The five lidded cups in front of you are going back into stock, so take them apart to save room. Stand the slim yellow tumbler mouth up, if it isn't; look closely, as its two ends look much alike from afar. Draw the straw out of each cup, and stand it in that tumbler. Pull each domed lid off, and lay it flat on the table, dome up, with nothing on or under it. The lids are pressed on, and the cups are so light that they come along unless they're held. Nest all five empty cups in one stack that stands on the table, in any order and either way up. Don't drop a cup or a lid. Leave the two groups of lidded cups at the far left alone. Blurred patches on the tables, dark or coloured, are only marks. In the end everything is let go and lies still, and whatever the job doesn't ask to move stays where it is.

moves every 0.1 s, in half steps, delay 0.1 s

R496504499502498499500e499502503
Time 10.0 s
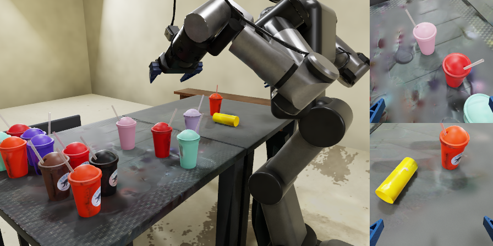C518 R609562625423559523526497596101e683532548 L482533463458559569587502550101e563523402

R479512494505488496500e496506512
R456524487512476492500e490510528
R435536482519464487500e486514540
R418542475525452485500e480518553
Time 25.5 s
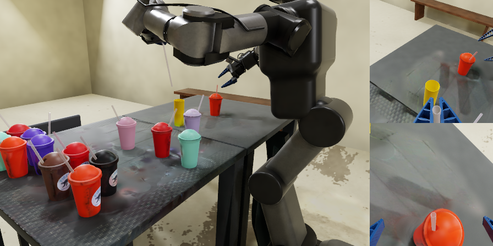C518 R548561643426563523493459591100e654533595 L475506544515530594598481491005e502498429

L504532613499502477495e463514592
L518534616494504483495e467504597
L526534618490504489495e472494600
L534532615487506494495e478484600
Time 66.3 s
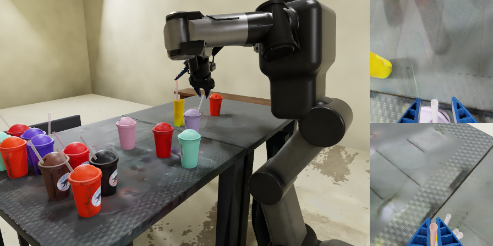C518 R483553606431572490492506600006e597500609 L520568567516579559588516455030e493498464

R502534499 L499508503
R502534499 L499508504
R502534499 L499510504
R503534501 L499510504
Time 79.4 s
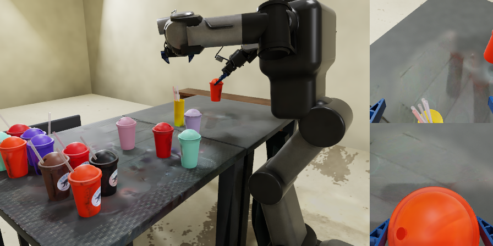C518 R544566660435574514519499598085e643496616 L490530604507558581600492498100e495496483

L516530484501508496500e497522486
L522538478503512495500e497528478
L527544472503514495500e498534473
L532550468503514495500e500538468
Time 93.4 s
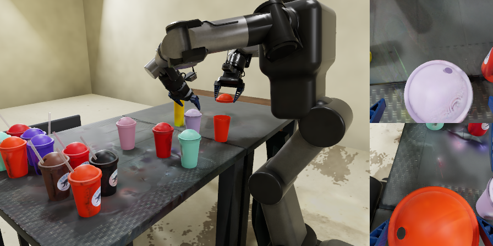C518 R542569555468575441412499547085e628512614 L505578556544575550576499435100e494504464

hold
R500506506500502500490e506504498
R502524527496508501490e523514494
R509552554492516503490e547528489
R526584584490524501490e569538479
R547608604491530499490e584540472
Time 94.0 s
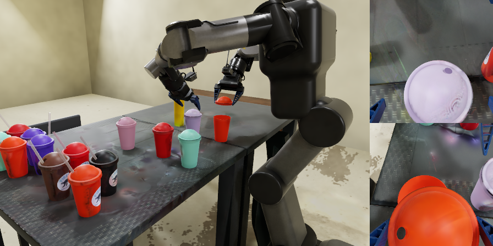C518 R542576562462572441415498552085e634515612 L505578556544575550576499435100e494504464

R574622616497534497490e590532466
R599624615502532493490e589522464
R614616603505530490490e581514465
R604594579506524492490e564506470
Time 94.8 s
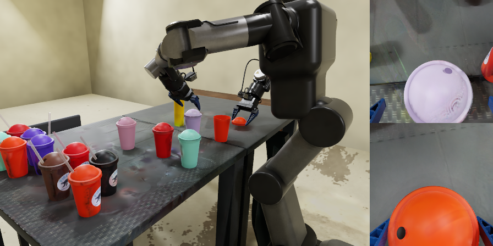C518 R569608593450575456433499574085e657522603 L505578556544575550576499435100e494504464

hold
hold
R500506500 L503510503
R501512502 L508520506
R500516500 L511528507
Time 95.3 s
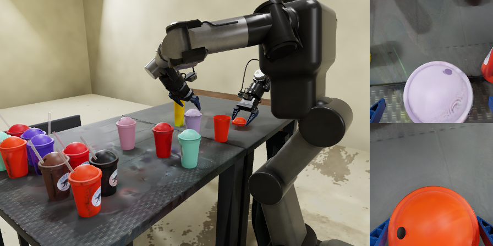C518 R569609594450575456433499574085e657522602 L505579557544574550576499435100e494505465

R500516500 L509530508
R499516498 L509530508
R500516500 L509528508
R499516498 L509530508
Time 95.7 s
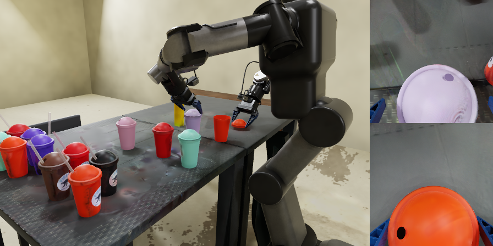C518 R569612594450575456433499574085e656524602 L508584559544574550576499435100e495508467

R500516500 L509530508
R499510498 L506520504
R500504500500500500517 L502508499500498500460
R498502501500500500517 L497502499501498502460
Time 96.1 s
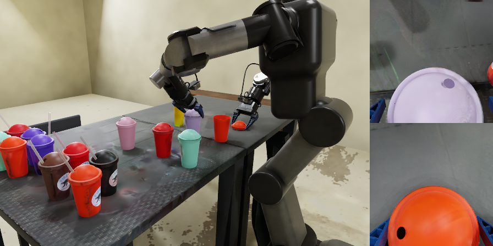C518 R569614594450575456433499574085e655525601 L509589560545574550576499435094e495510468

R498502501500500500515 L497502499501500502460
L497502499500500500460
L497502499500500500460
L499502498500500500460
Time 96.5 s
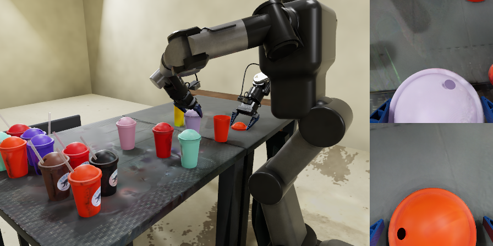C518 R569614594450575456433499574100e655525601 L509589560544574550576499435085e495510468

hold
R499484498 L499476498
R500470500 L499450498
R501454502 L497418503
R501446502 L499402504
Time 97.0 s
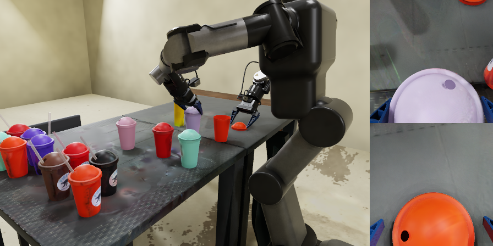C518 R569610593451575456433499574100e656523602 L509583559544575550576498435085e494507467

R501442502 L500396506
R501444502 L499396504
R501444502 L499396504
R501444502 L499398504
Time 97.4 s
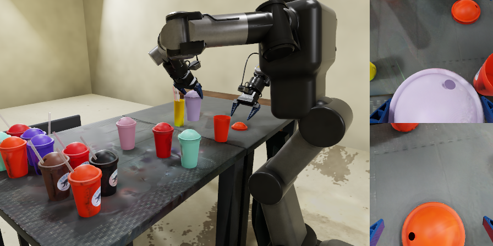C518 R569599593451575456433499574100e659516605 L509564559544575550576498435085e493497464

R501454502 L499416504
R503464501 L499432504
R502482499 L501464502
R501494502 L501484502
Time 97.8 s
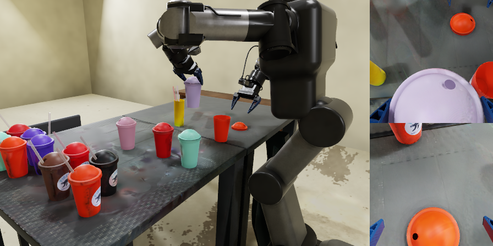C518 R569591593450575456433499574100e661510606 L509549560544575550576499435085e492490463

L502496499
L502496499
L503496501
L503496501
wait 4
R490500482496500506500e501508496
R464498436485498520500e502534487
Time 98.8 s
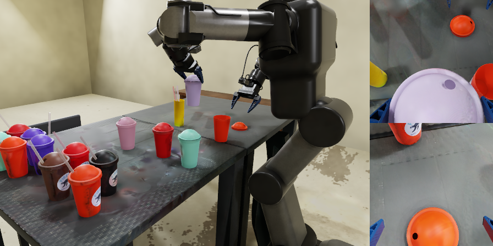C518 R568590593450574456433499574100e661511606 L509548560544574550576499435085e492489463

R432490379471498535500e499566471
R412476344460504545500e496590455
R402458339458510550500e495598441
R405446354459516547500e492596431
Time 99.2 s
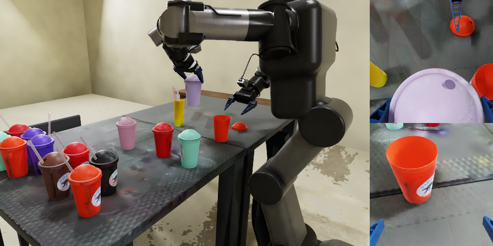C518 R553586570432548445435496576100e661523599 L509548560544574550576499435085e492489463

R416440380463520540500e489584430
R437448411472520528500e490564438
R461466447482512515500e495538460
R485486475491504505500e496516482
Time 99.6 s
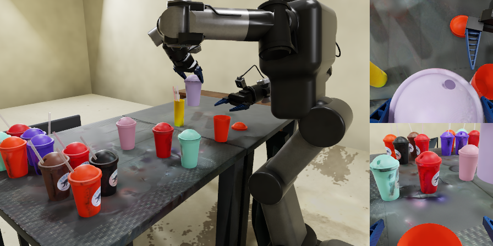C518 R538575549417516447446499584100e659537588 L509548560544574550576499435085e492489463

R496496495
hold
hold
hold
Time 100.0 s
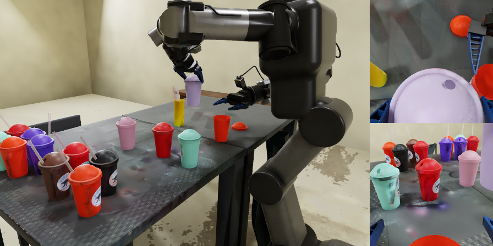C518 R537574548416514448447500585100e659539586 L509548560544574550576499435085e492489464

hold
L549484494499516498490e501500508
L649446474499554496490e500502525
L711422443502582499490e501506542
L667434438503568503490e502506533
L570472468503530503490e501502515
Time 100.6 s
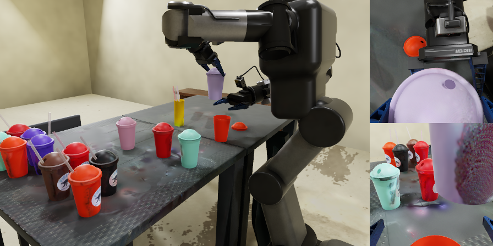C518 R537574547416514448447500585100e659539586 L538537551560574529546498411085e492489468

L513496496503508501490
hold
hold
hold
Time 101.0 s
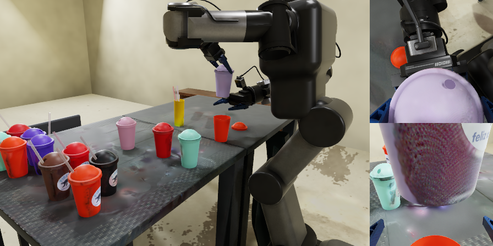C518 R537574547416514448447500585100e658539586 L543535549562574525538500408085e492490469

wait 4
R500512500 L500512500
R500522500 L500524500
R500528500 L501532497
R499528503 L501532497
R499528503 L502530499e499498496
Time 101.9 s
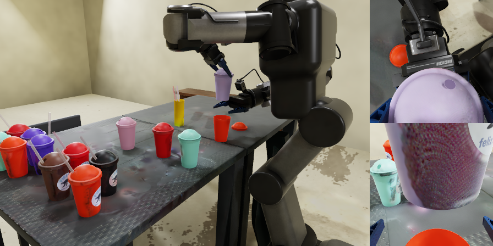C518 R537578547416514447447500585100e658541583 L542540549562575525538500408085e492491469

R499528504 L502530499e499494498
R499528504 L499528496
R499520504 L499520498
R499508503 L499522498
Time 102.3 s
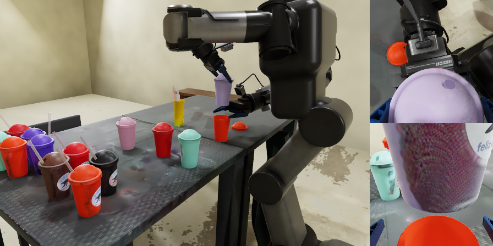C518 R537583547416514447447500585100e656544581 L543546549562575525538500408085e492492469

L502526499
L502530499
L502530499
L502530499
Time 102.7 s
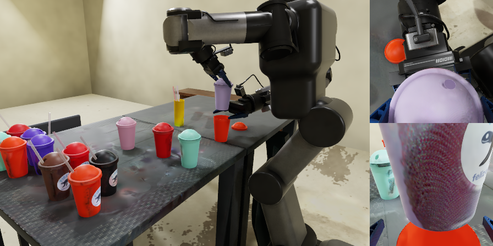C518 R537584547416514448447500585100e656544580 L543551549562575525538500408085e493494468

L501530497
L499530498
L500522500
L500522500
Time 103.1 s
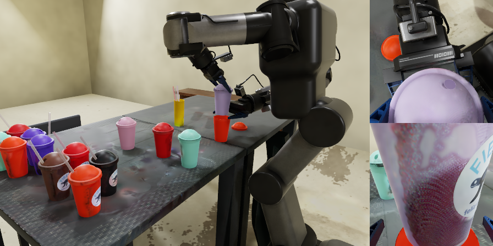C518 R537584547416514448447500585100e656544580 L543556548562575525538500408085e493497468

L500526500
L502532499
L502532499
L502530499
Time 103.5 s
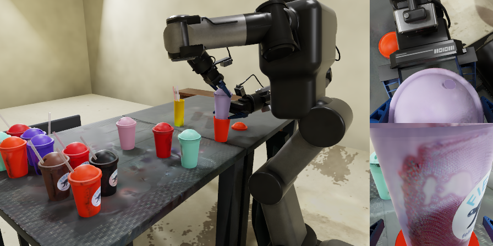C518 R537584547416514448447500585100e656544580 L543562549562575525538500408085e493500468

L500530500
L500530500
L500522500
L502522499
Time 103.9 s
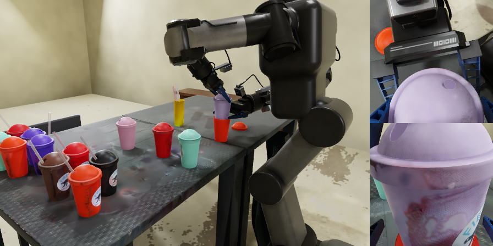C518 R537584547416514448447500585100e656544580 L543567548562575525538500408085e494503469

L500526500
L499530498
L500530500
L502530499
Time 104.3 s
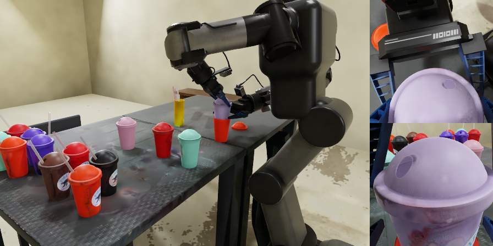C518 R537584547416514448447500585100e656544580 L543573549562575525538500408085e494505469

L502532499
L499532498497498499490
L499522498
R500500500500500500460 L500510500
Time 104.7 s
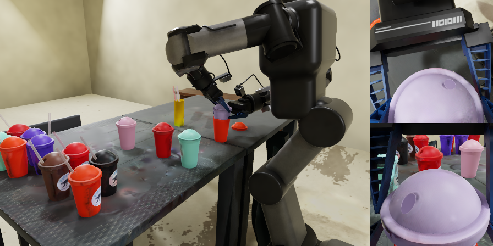C518 R537584547416514448447500585100e656544580 L543578548562575525539499408085e495508470

R500500500500500500460
R500500500500500500460
R500500500500500500460
R500500500500500500460
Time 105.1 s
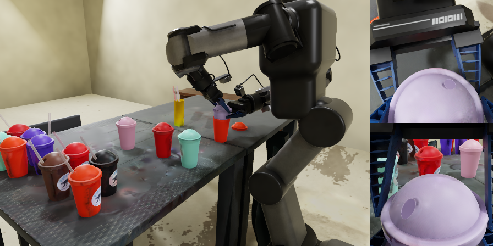C518 R537584547416514448447500585074e656544580 L543579548562575525539498408085e495509470

R500500500500500500460
L500488500
L500476500
L500472500
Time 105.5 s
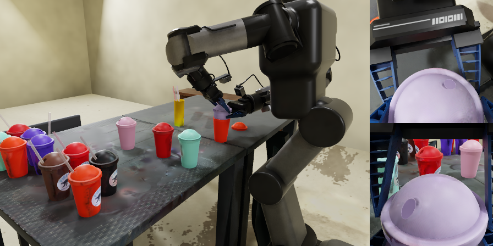C518 R537583547416513448447500585074e656544580 L543579548562575525539498408085e495508470

R501508502 L501468504
R501512502 L501470502
R500506500500500500529 L499482498
R501502497500500500529 L499492498
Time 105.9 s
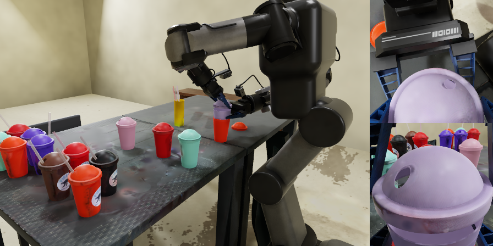C518 R537585548416514448447500585075e656544580 L543574548562575525539499408085e494506469

R499498498501500502524 L500496500
R499498498501500502507
hold
hold
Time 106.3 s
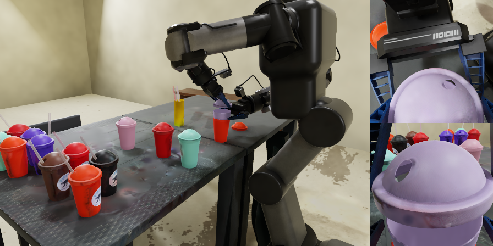C518 R537585547416514448447499585100e656544580 L543573548562575525539499408085e494505469

hold
R500482500 L487480473
R500464500 L472462448
R502456499 L465456438
R503456497 L467456437
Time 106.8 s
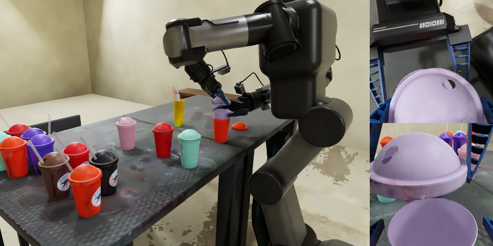C518 R536580548415514449448499585100e657543582 L539568542562575525539498408085e493502463

R501474496 L481476462
R501492496 L494494487
hold
hold
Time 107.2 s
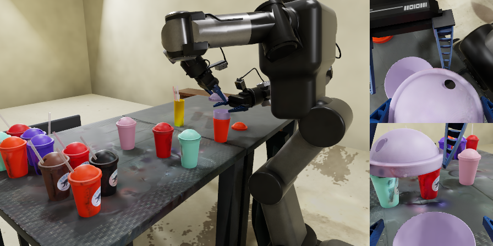C518 R537576548415514448448499585100e658541584 L536564536562575525539498408085e493498455

hold
L490484476
L476466453
L468458441
L468460441
L480478466
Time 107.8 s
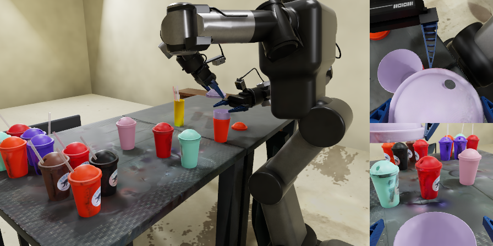C518 R537576547416514448448499585100e658541584 L531557526562574525539499408085e494493448

L493494492
hold
hold
L498504507501498497490e499504503
L488516527503492495490e498516513
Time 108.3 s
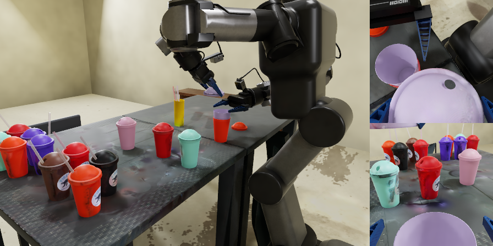C518 R537576547416514448448499585100e658541584 L530555524562574525539499408085e495492445

L473536553504482492490e494530527
L461560572505476490490e494544538
L449582582503470491490e497554547
L445602582501466491490e501560554
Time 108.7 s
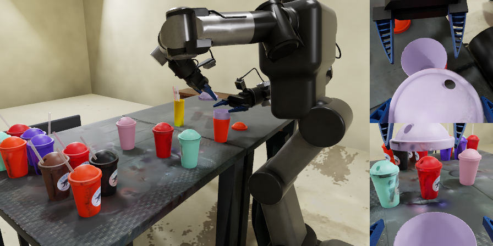C518 R537576547416514448448499585100e658541584 L523563536562570536551499414085e494498451

L440618575499466496490e506564557
L440632560496466499490e511564559
L446634547493470504490e516560556
L453628530492474507490e520556553
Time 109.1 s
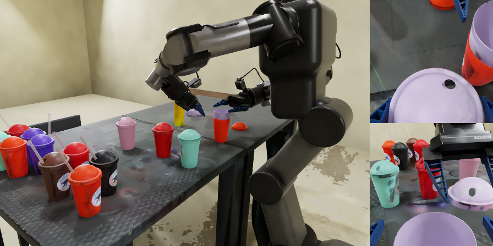C518 R537576547416514448448499585100e658541584 L511587551552569550570498429085e495510462

L460610520492480509490e519546544
L469586508492486507490e518534534
L484550503495492504490e511522522
L494520502e504508507
